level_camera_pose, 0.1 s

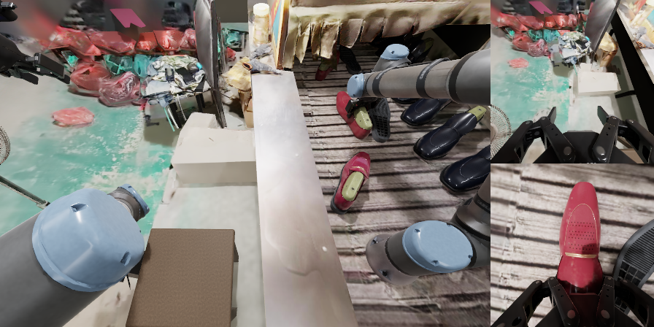R 509 709 735, -1 100 6, 98 0 20, 72. L -534 338 502, 1 88 47, 100 0 -3, 87. Camera 752, -2 83 55, 100 2 0
R627677434499600506598500520072 L366584375501588547600500497087

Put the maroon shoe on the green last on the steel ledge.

R627668434499600507598500520032
